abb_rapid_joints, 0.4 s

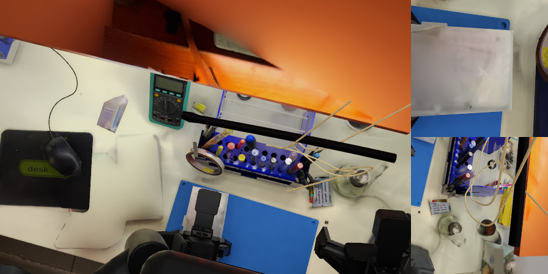R joints 30 -41 -21 -156 -115 69 -74, 258 -222 296, 58 10 -81, 18 -98 0, 107. L joints 19 13 -36 -113 69 47 76, 178 34 25, 20 2 -98, 6 -100 -1, 89. Camera 163 20 1192, 20 6 -98, 26 -97 0
T_ROB_R: MoveAbsJ [30.3,-41.0,-21.1,-156.3,-115.1,68.5,-73.8], vmax, fine, tool0;
T_ROB_R: g_MoveTo 106.6;
T_ROB_L: MoveAbsJ [19.1,12.8,-36.5,-112.9,68.7,47.0,76.4], vmax, fine, tool0;
T_ROB_L: g_MoveTo 88.7;

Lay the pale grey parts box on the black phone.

T_ROB_L: MoveAbsJ [18.3,12.5,-36.9,-110.8,67.6,46.2,74.5], vmax, fine, tool0;
T_ROB_L: g_MoveTo 106.6;
